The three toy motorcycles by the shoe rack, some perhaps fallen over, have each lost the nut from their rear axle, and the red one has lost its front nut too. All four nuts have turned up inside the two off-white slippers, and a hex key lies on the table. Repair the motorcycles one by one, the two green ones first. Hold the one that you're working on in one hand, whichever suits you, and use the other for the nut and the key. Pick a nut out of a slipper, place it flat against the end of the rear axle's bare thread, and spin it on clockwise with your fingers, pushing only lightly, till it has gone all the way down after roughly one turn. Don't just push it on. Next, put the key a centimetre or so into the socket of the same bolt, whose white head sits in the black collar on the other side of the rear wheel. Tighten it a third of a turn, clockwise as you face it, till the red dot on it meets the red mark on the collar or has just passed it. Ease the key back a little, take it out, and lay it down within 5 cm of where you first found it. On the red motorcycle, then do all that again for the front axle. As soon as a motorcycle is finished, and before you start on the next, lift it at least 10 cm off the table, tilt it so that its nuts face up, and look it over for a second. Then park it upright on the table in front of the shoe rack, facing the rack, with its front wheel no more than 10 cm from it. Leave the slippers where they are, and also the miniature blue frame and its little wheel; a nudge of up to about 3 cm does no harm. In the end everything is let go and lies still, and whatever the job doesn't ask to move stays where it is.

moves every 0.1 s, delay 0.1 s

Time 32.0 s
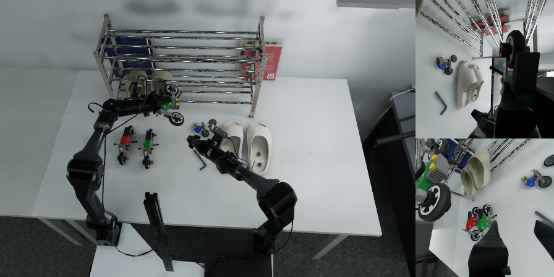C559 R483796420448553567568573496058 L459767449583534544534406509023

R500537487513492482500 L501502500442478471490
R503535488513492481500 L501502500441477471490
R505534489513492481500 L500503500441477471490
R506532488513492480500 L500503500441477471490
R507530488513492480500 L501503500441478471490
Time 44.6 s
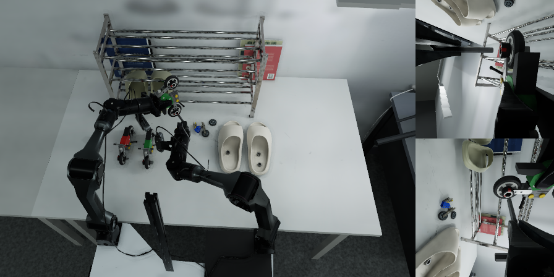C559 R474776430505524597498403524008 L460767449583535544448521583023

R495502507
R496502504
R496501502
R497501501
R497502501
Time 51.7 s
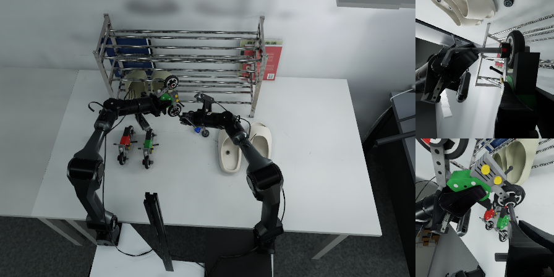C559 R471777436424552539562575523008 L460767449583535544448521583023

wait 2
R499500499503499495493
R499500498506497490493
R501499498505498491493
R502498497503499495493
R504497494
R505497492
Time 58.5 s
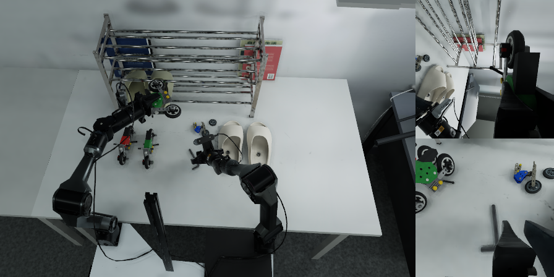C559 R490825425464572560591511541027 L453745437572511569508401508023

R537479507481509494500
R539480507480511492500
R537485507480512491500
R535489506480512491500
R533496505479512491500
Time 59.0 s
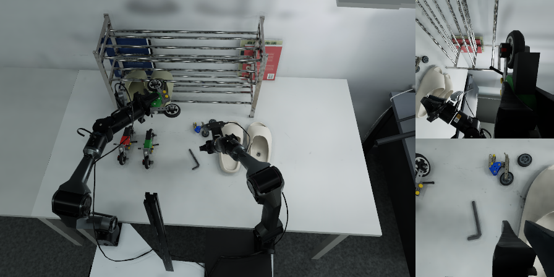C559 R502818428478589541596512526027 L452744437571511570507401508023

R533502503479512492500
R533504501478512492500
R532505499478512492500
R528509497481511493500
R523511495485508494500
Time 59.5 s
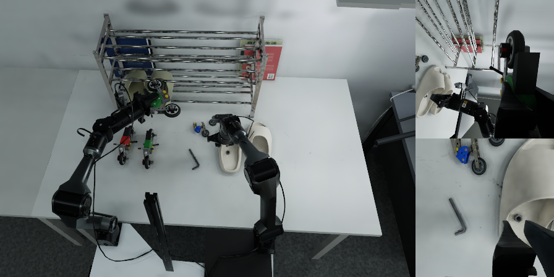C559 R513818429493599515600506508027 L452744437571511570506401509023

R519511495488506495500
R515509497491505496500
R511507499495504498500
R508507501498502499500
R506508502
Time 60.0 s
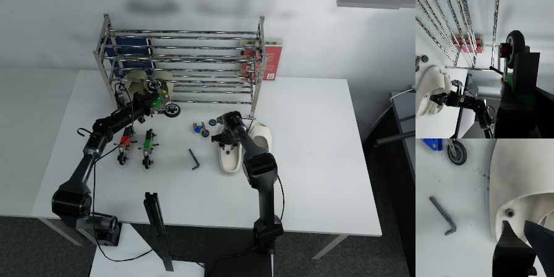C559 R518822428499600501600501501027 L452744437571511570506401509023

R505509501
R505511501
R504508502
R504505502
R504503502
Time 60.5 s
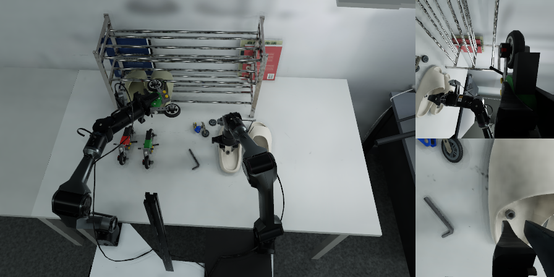C559 R518825427499600500600501501027 L452744437571511570507401509023

R504503502
R504502502
R504502502
R504502502
R503502501
R502501500
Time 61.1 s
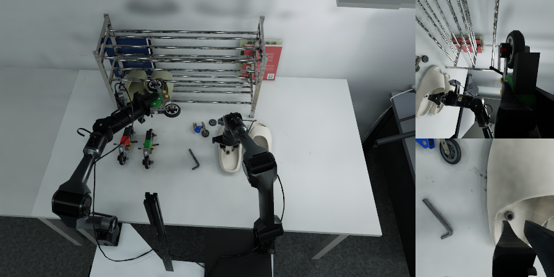C559 R519825428499600501600501500027 L452745437571511570507401509023

hold
hold
hold
L489507499496497501490
L478514497492494503490
L469521494487491504490
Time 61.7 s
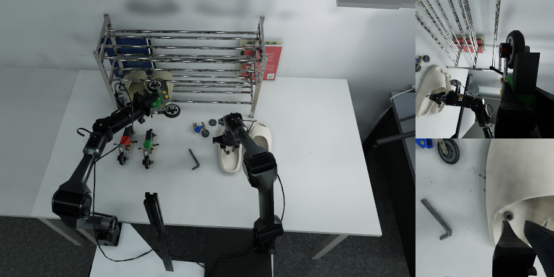C559 R519826428499600501600501500027 L451746437570513570507401511023

L464524490485490504490
L469521489487491503490
L468522488487490504490
L467523488486489504490
L470520489488489504490
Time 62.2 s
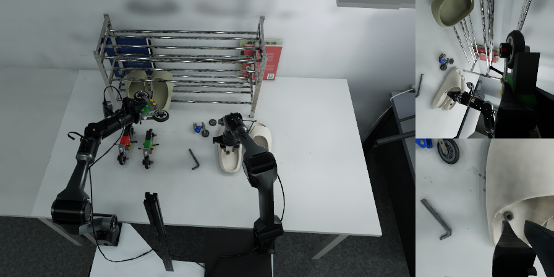C559 R519826428499600501600501500027 L438755434560531574510406531023

L468521489488488504490
L466523487487487505490
L470519489489489504490
L470521488488488504490
L468522487488488505490
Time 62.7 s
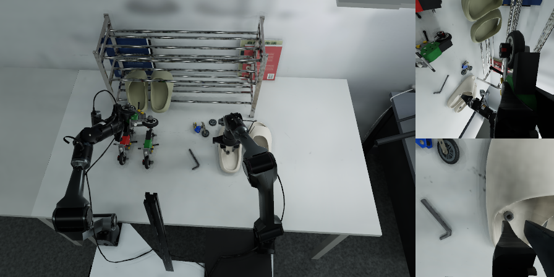C559 R519826428499600501600501500027 L426764429547549574510414550023

L472519489490489504490
L471520489489488504490
L468522489488487504490
L473518491490488504490
L472521490489488504490
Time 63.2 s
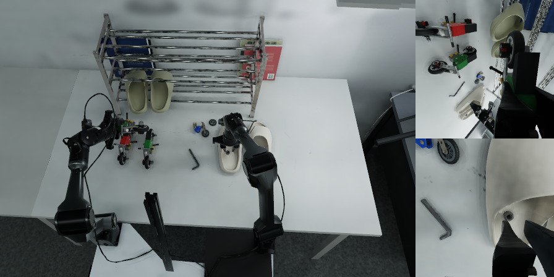C559 R519826428499600501600501500027 L414773424533564569505426567023

L469523489488487504490
L475519491490489503490
L473522491489488504490
L470526491487487504490
L475523493489489503490
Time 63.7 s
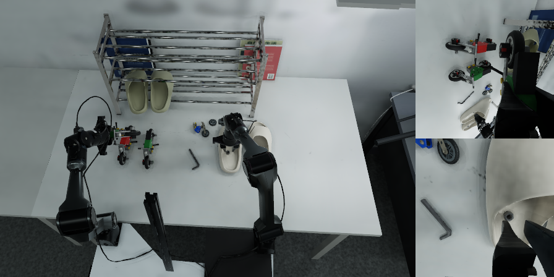C559 R519826428499600501600501500027 L404781420519576562498438578023

L473526491487488504490
L471528490486487504490
L476523492488489503490
L474524490488488504490
L472527488486486504490
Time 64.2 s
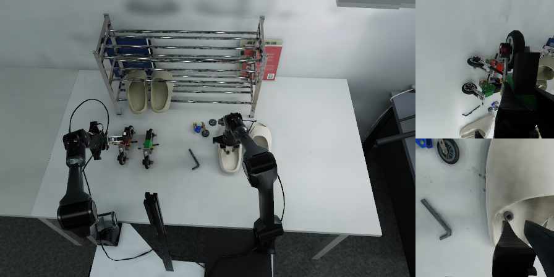C559 R519826428499600501600501500027 L394790416507587548487453587023

L477522490489489503490
L474524488488488504490
L472527485486487505490
L477522488488489504490
L475524484487489505490
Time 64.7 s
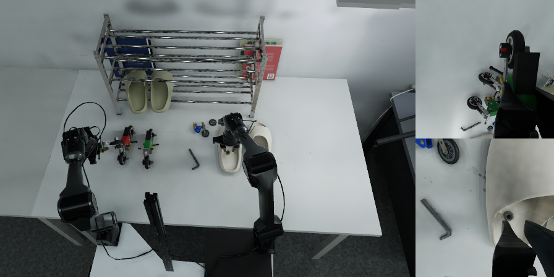C559 R519826428499600501600501500027 L385798411496594533474468591023

L473526482486487505490
L478522485488489504490
L477523482487489505490
L475526479485488506490
L479522482488490505490
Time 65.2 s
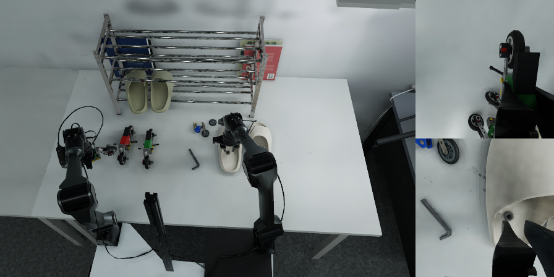C559 R519826428499600501600501500027 L376806406488598515461481590023

L479524479486490505490
L479526477485489505490
L481524479486490505490
L485525481489493504490
L490525484491495503490
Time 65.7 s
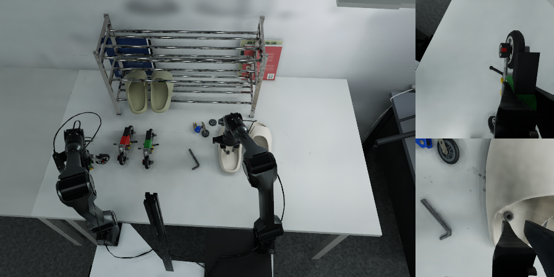C559 R519826428499600501600501500027 L368815399481598496449494586023

L492525486493496503490
L494518492496498502490
L496515496
L497514497
L498515497
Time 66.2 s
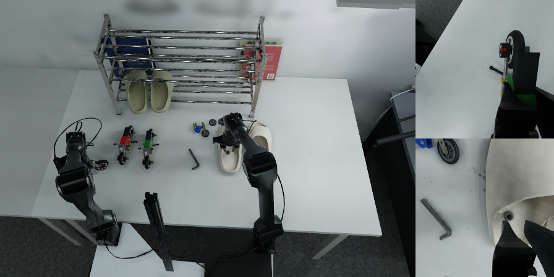C559 R519826428499600501600501500027 L367821396480597488445499584023

L498515497
L498512497
L498512497
L498512497
L498512497
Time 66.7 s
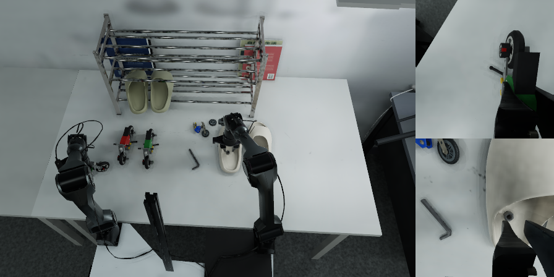C559 R519826428499600501600501500027 L367825396480597488445499584023

L498510497
L499507497
L499505497
L499505496
L499505496
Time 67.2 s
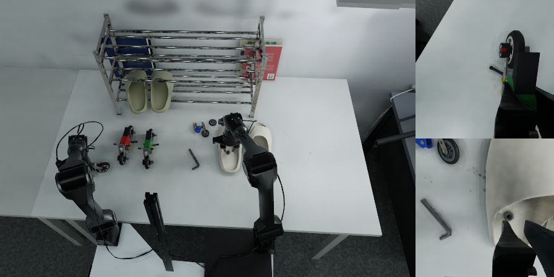C559 R519826428499600501600501500027 L366827396480597488445499584023

L499505496
L499504497
L499504496
L499504496
L499504496
L499504496499501500539
L499504496499501500539
L499503497499501500530
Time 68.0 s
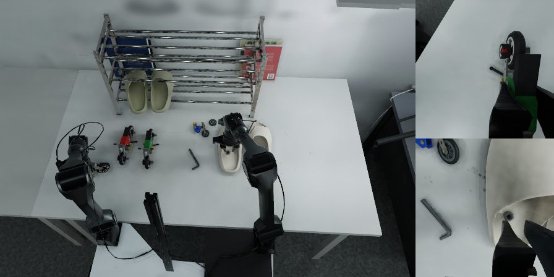C559 R519826428499600501600501500027 L366827396479597488445499584040

L500501500499500500510
hold
hold
hold
L500489501505501498500
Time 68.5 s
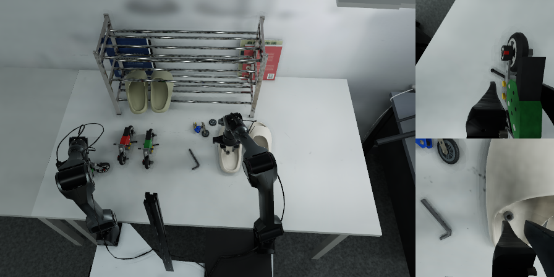C559 R519826428499600501600501500027 L366828395479597487446499584060

L500480500510501496500
L501472501515501494500
L503471501516502493500
L504471500516502492500
L504471500516503492500
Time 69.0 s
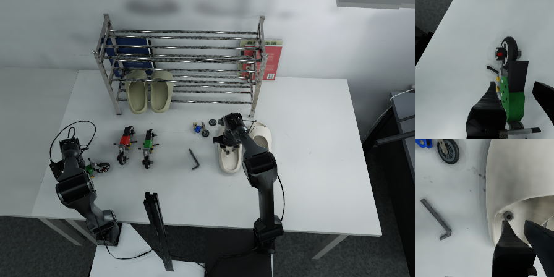C559 R519826428499600501600501500027 L365820395484599502446490584060

L504480500508524497500
L504489500501546502500
L503495500496561507500
L503496500495566508500
L503497500495567509500
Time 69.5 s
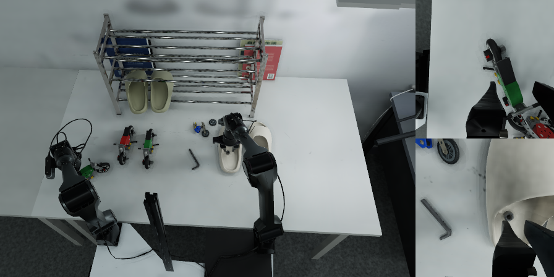C559 R519826428499600501600501500027 L365815395490599512492487599060

L503497500495568509500
L503497500494568509500
L503497500494568509500
L503497500494567509500
L503497500494567509500
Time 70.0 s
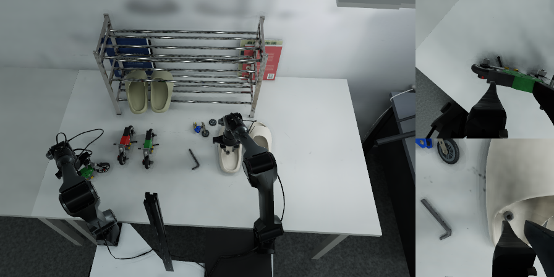C559 R519826428499600501600501500027 L365815395490599512578501562060

L503497499494567508500
L503497499494568508500
L503497500495568508500
L504497501495567508500
L504497501495567509500
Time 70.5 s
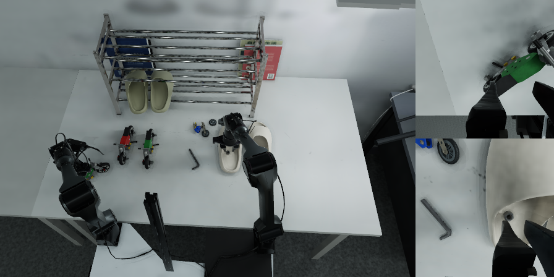C559 R519826428499600501600501500027 L364815395490599512595513470060

L503497500495567509500
L503497500497545506500
L503497500499523503500
L503497500500507500500
L503497500
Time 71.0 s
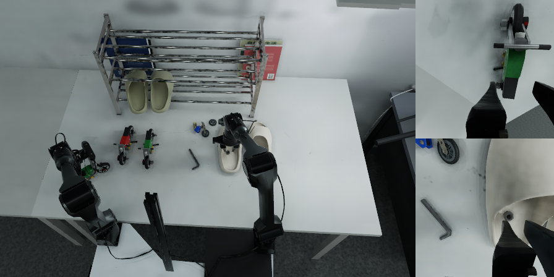C559 R519826428499600501600501500027 L365815395490599512554516417060

L503497500
L503497500
L502497500
L502497501
L501498501
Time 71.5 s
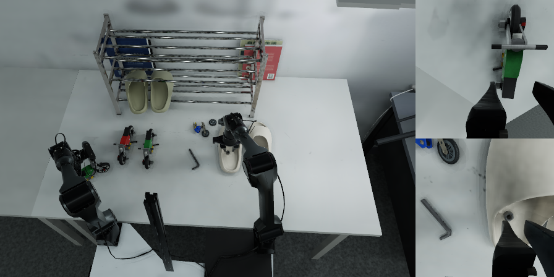C559 R519826428499600501600501500027 L365814395490599512553516417060

hold
hold
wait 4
L501502500500500496500
L502504501500500491500
L503508502499500484500
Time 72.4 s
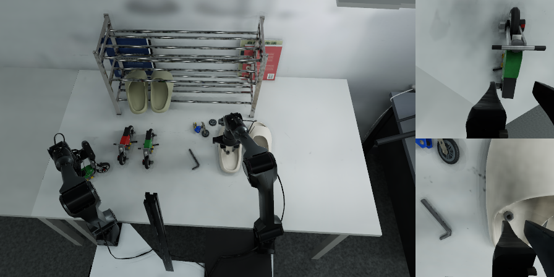C559 R519826428499600501600501500027 L365813395492599514553516417060

L505512503498500478500
L506520504498501480500
L508526504499501483500
L508529504499501489500
L508531503499501494500
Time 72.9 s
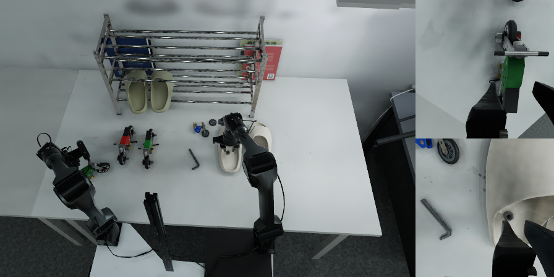C559 R519826428499600501600501500027 L367819397516598513555502417060

L506528502
L504524502
L503516501
L503511499
L503508499499500499460
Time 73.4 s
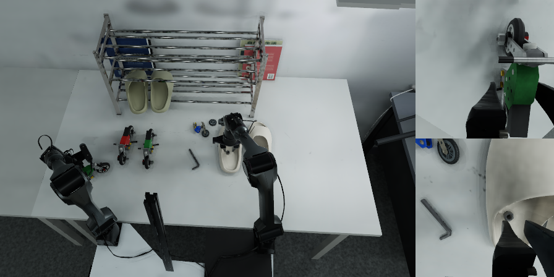C559 R519826428499600501600501500027 L368826398518597514555501417060

L503508499499500499460
L503508499498500499460
L502507498498500499474
L503507498498500499479
L503507498498500499479
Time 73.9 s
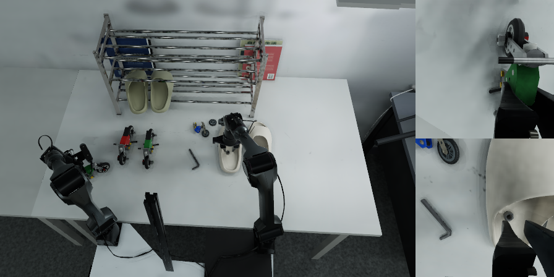C559 R519826428499600501600501500027 L368826398518597514555502417023

L502507498498500499479
L502501498
L502496498
L502493498
L501493498
L500492499
L500490499
L500488499
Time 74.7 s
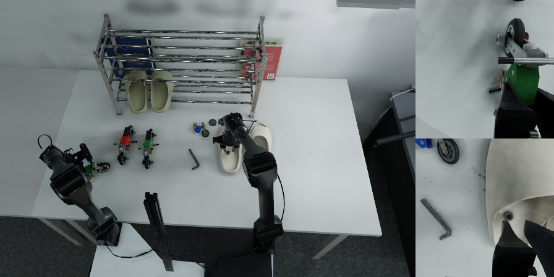C559 R519826428499600501600501500027 L369825398520597512555499417023

L500487499
L499487500
L499490500
L499493499
L499496499
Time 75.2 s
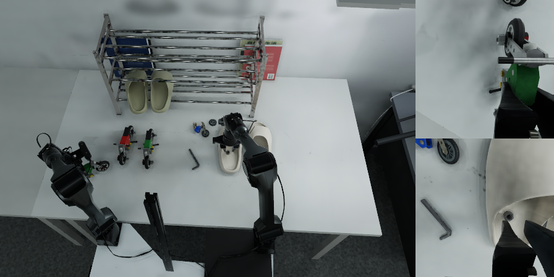C559 R519826428499600501600501500027 L369822398520597512555499417023

L499496499
L499496499
L499496499
L499497500
hold
hold
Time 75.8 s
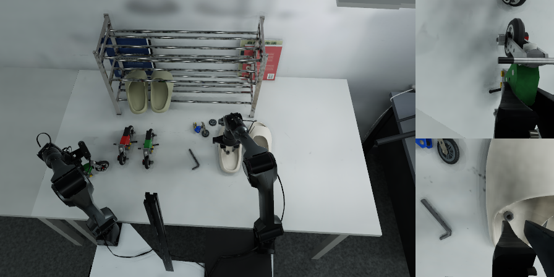C559 R519826428499600501600501500027 L369821397520597512555499417023

hold
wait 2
L500493501501500501490
L499486502
L499475511503496504490
L500467520504491506490
